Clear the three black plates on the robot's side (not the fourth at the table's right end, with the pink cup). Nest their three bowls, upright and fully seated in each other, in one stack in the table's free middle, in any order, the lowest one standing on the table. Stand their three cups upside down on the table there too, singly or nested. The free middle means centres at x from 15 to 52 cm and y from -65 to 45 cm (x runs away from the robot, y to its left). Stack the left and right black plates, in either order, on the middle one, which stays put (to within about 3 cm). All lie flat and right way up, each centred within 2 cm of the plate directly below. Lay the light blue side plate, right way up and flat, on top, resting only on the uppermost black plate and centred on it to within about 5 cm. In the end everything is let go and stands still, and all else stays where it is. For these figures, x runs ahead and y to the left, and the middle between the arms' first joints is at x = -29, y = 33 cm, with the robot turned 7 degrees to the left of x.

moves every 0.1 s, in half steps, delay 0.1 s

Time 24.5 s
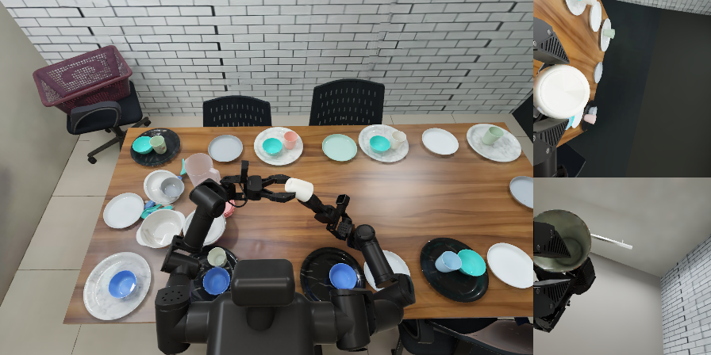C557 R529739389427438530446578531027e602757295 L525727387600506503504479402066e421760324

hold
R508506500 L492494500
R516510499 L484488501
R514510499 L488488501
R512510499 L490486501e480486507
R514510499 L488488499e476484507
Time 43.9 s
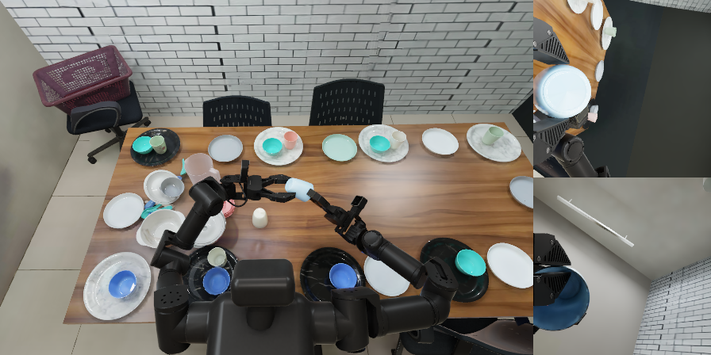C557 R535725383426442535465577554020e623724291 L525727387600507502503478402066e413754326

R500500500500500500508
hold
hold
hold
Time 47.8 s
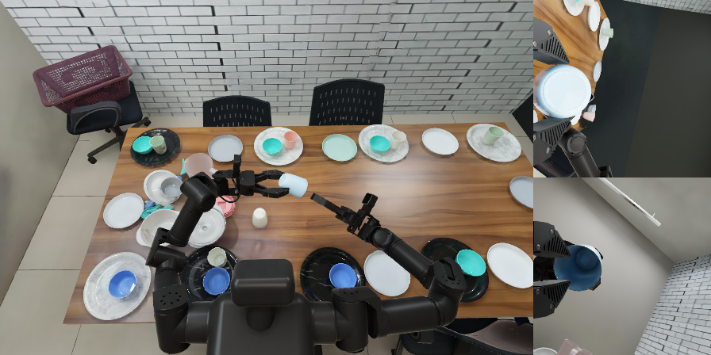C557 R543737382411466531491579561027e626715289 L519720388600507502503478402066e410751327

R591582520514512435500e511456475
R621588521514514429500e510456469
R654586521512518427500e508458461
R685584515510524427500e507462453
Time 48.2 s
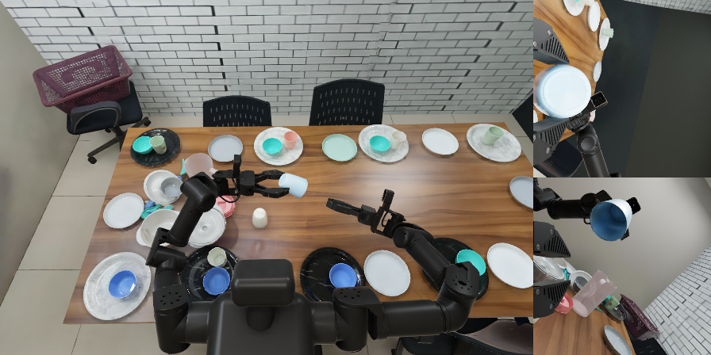C557 R566756386408510538535566567027e627707283 L519720388600507502503478402066e410751327

R713580505506526428500e505470446
R738568491504530428500e502478442
R753556475502534430500e502484436
R757550448498534436500e498492434
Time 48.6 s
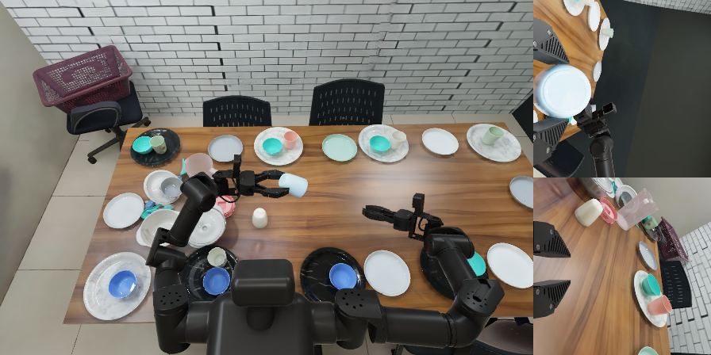C557 R613772384435553555575533557027e628702272 L519720388600507502503478402066e410751327

R752546426494534442500e496502436
R741544407493536446500e494510436
R720542390491534452500e492518438
R693544380488532461500e491522444
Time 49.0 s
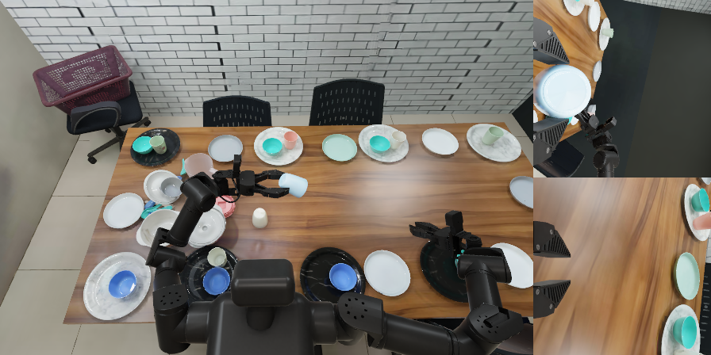C557 R662782366476575562593501536027e627703260 L519720388600507502503478402066e410751327

R665544378488530467500e489526453
R635544382488526473500e489526459
R606542391489522479500e490526465
R577536411489516483500e490524475
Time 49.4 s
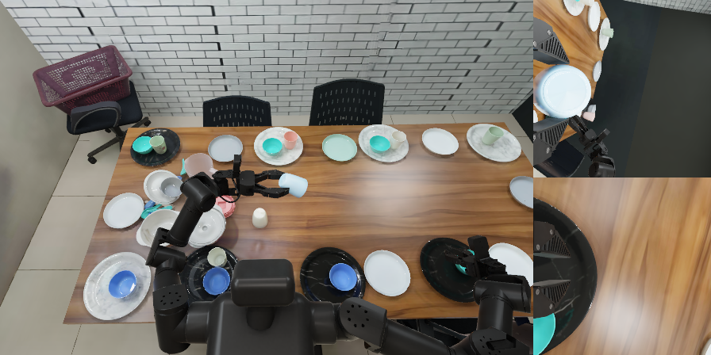C557 R691791342504583556596482520027e625708251 L519720388600507502503478402066e410751327

R552528435491512489500e493520482
R530518462496508494500e495512490
R513508483e498504496
R504504492
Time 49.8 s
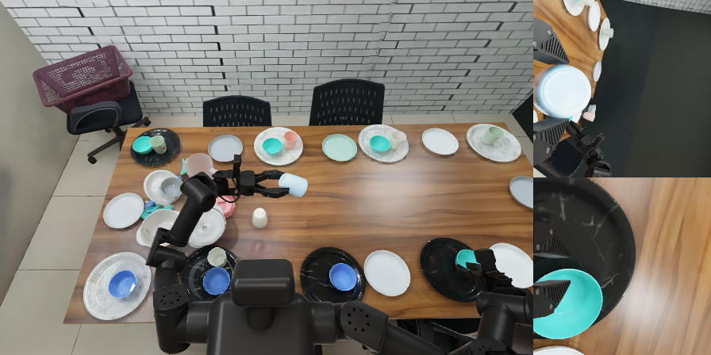C557 R698794334511584553596478515027e624711248 L519720388600507502503478402066e410751327

R504502494
R502502496
R502504496
R502504496
R502502496
hold
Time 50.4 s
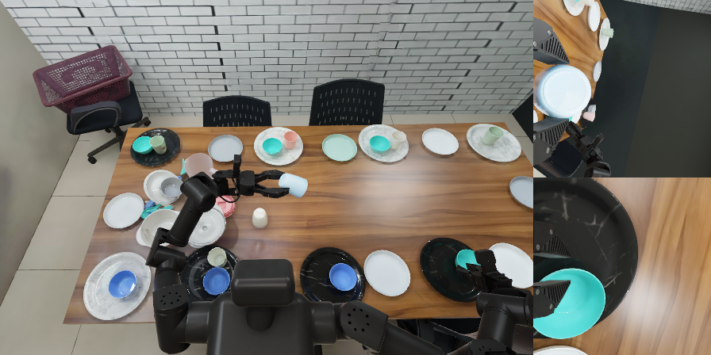C557 R699795333512584553596478515027e624711248 L519720388600507502503478402066e410751327

hold
L506518506500498506490e502498502
L521568523497496520490e511488513
L535632542492496541490e522476527
L528688558490492559490e530462536
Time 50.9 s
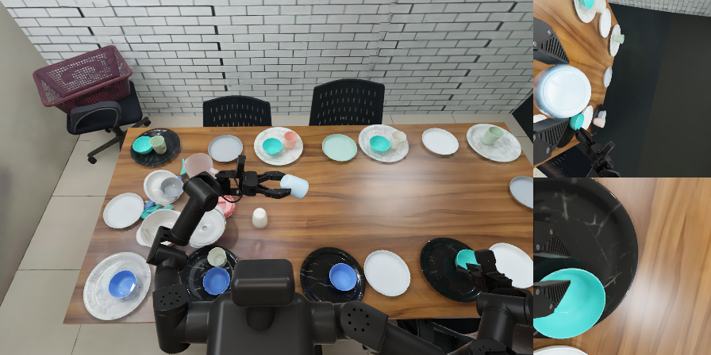C557 R699795333512584553596478515027e624711248 L523735393597522505510477403066e412748330

L500714566492490573490e533452540
L458720575497486580490e535448540
L419696579501482580490e532448536
L390658577504482572490e528452528
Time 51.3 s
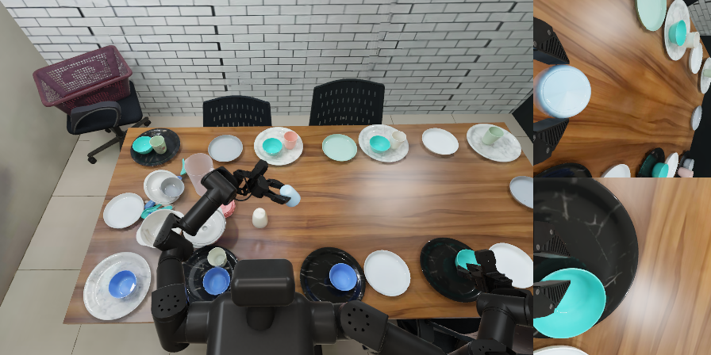C557 R699795333512584552596478515027e624711248 L515779409570571513531486406066e419739337

L390606567506484558490e521460521
L422558543504490536490e513474513
L471518516503498514490e506488506
L494504502
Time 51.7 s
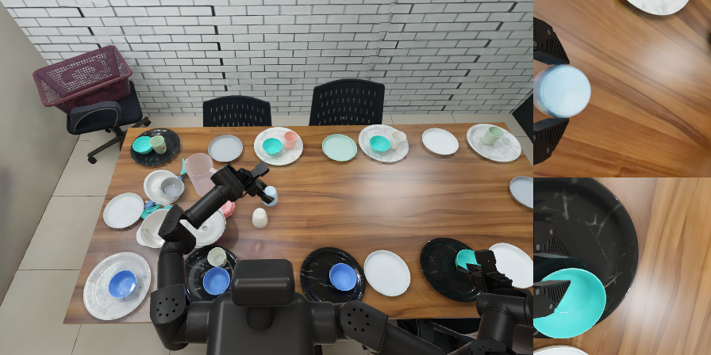C557 R699795333512584552596478515027e624711248 L499793419546586520540500409066e422733340

hold
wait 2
R502508506 L502510498
R503518512 L502520498
R501522516 L500532498
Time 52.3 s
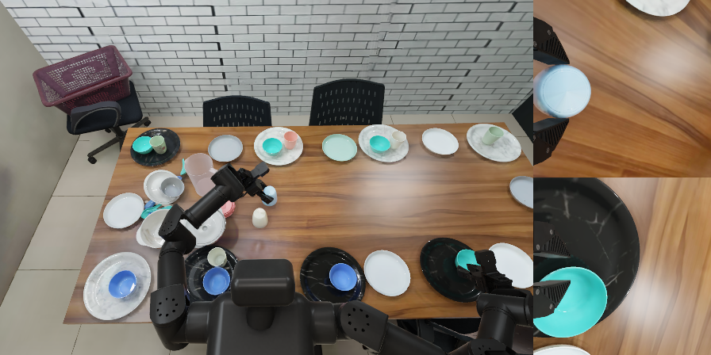C557 R699796333512584552596477514027e624711250 L500795419546586521540500408066e422734340

R501522516 L498534498
R503520516 L498524498
R501520516 L500516498
R499520516 L500514500
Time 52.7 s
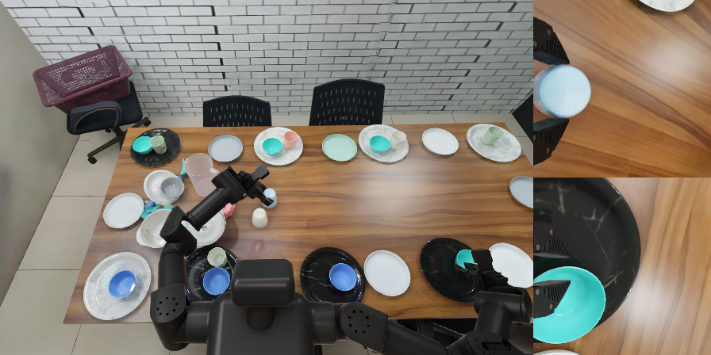C557 R700800336512584552596477515027e625713253 L500799419546586520540500408066e423736340

R499520516 L500516498
R499516514 L498512498498498500525
R501512512 L500506498498498500525
R500506508500500502472 L500502500500500500522
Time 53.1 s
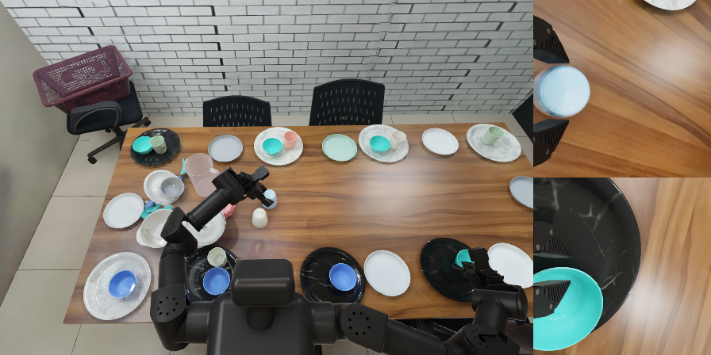C557 R700804338512584552596477515027e626714256 L499801418546587520540500409081e423736339

R498502506500500500472 L500502500500500500509
R496500504502498500481
R496500502500498502495
hold
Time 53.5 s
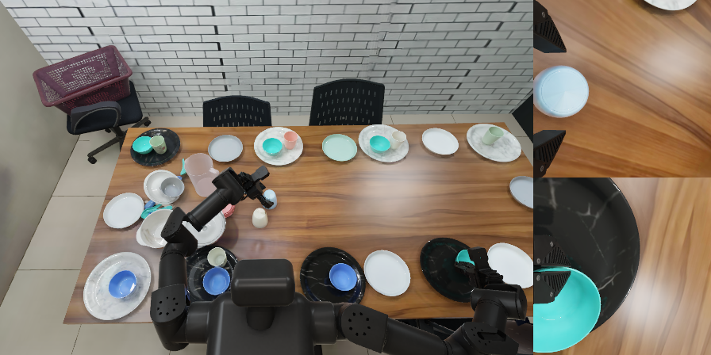C557 R701804338511584553596478515005e626714257 L500801419546587520540500408090e423736339

hold
L500492498
L500482498
L502472502
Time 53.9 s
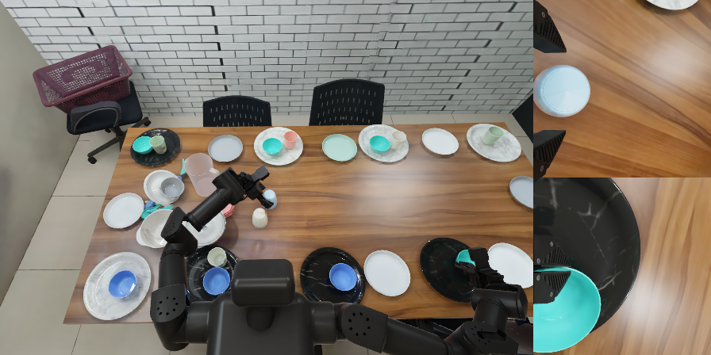C557 R701804338511584552596478515005e626714257 L499800418545587520541500409090e423736340

L502470504
L500480502
R498490500 L500480500
R500480500 L500476500
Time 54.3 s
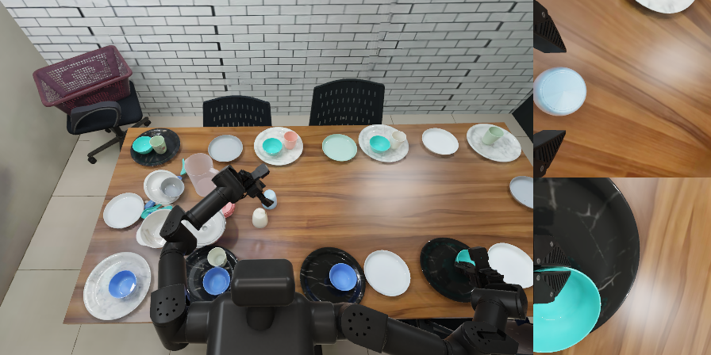C557 R700803338511585552596478515005e626714257 L499797418545587520541500409090e422734340

R502474502 L502468502e492478506
R502474500 L502470502e492476506
R500474500 L498472504
R500474500 L500474502
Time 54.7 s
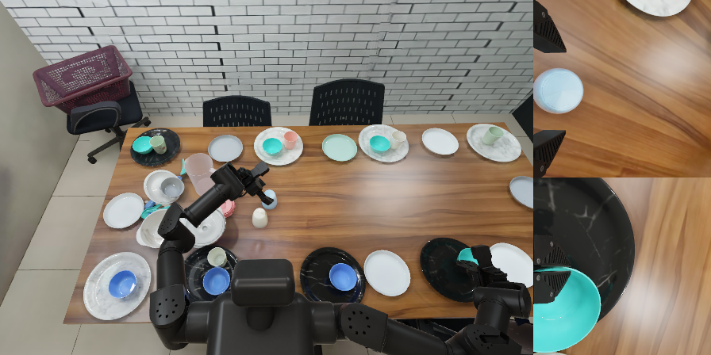C557 R700799339511585552596478515005e626713256 L499791418546587520541500409090e422731341

R502472500 L500472502500500500460
R502472500 L500472500500500500460
R502482500 L502480500502502498460
R500494500 L502488500500502498465
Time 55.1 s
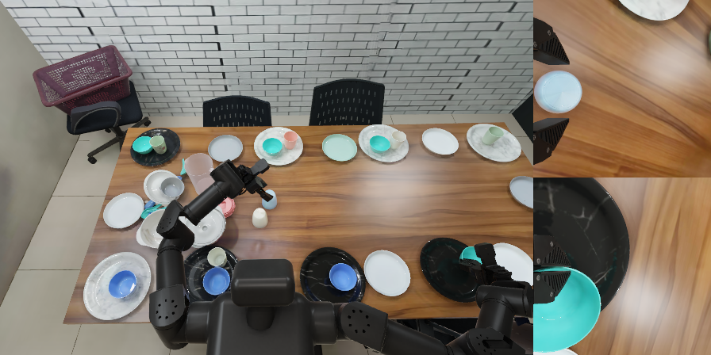C557 R700794339511584552596478515005e626711254 L499787418545587520540500408052e421729342

L500496500500500500478
L502496500500500500487
L504496500500500498495
L504496500
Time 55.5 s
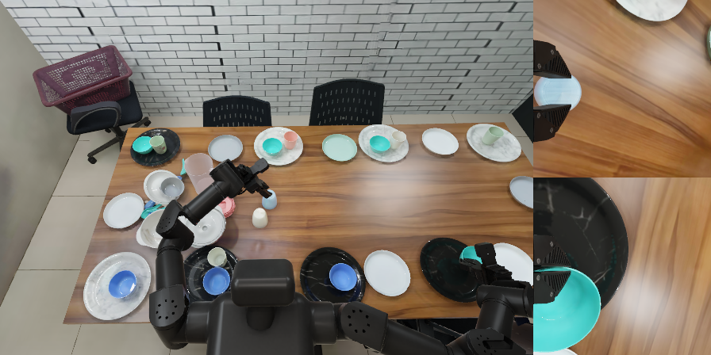C557 R700794339511585552596478515005e626711254 L499787418546587520540500409031e421729342

hold
hold
hold
L498496498502502502500e496496500
L492484493506510506500e486486501
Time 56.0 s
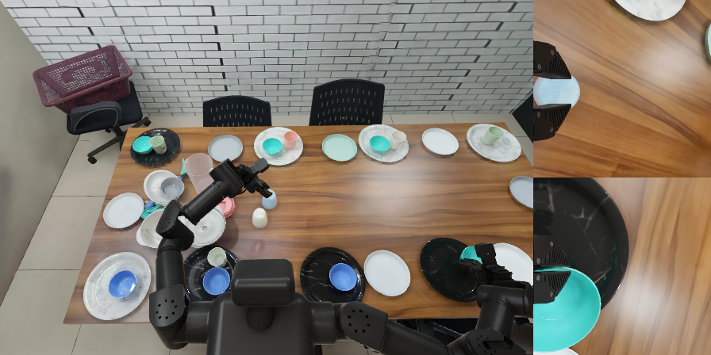C557 R700794339511584552596478515005e626711254 L500787418546587520540500408031e420727342

L481470483511518513500e470472500
L468462472515526519500e458458499
L457462453513534523500e446448495
L440472436512538529500e437442488
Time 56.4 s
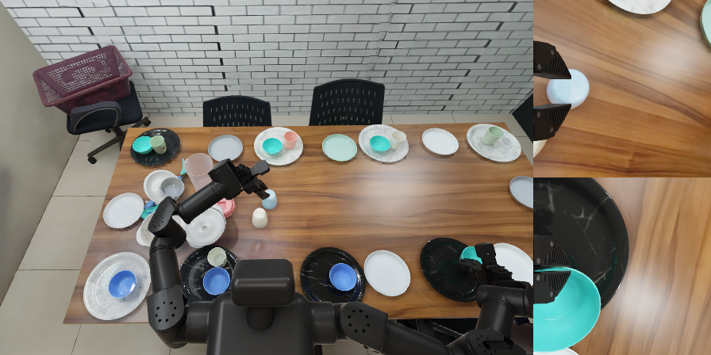C557 R700794339511584552596478515005e626711254 L494780411539590519522511403031e412721341

L427484416508540534500e431436482
L413498395502540536500e428436472
L399508382496538536500e426438464
L394516368490536535500e427442458
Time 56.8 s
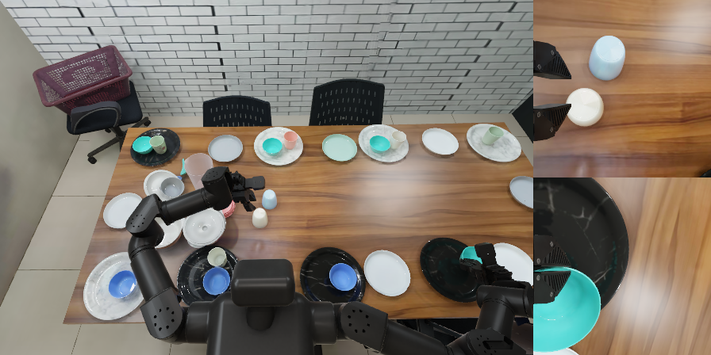C557 R700794339511584552596478515005e626711254 L477779391521597511491513401031e398709336

L394518364486532531500e433450452
L400516364484528527500e439458452
L412514373483524523500e447468453
L429510388485518517500e459476458
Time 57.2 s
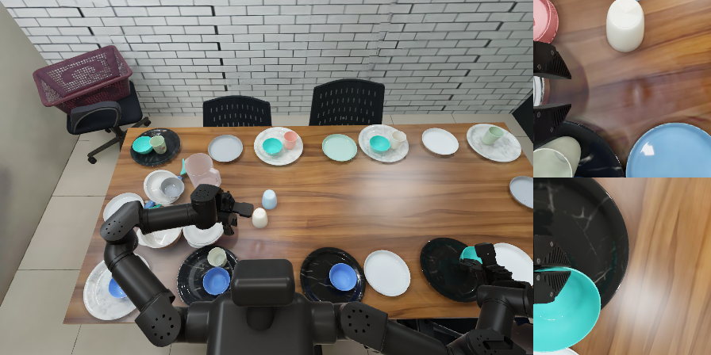C557 R700794339511584552596478515005e626711254 L456783363502600497470497405031e386701327

L449506415487514511500e470484468
L469502450492508506500e483490481
L487500483e494496492
L496500496
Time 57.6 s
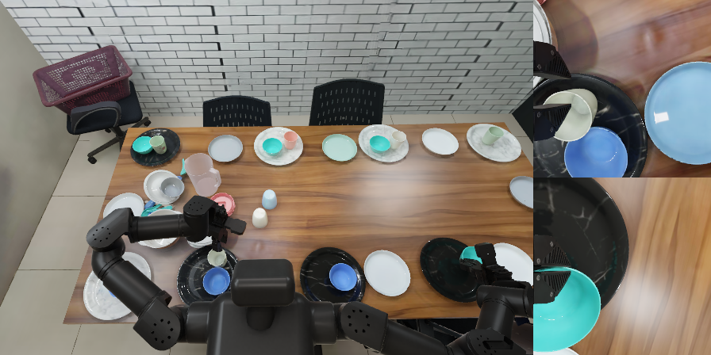C557 R700794339511584552596478515005e626711254 L449783351497599490464490407031e381698322

hold
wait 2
R483496525500492498496e502498506
R433488590498470496496e508492532
R350482675498438494496e514484567
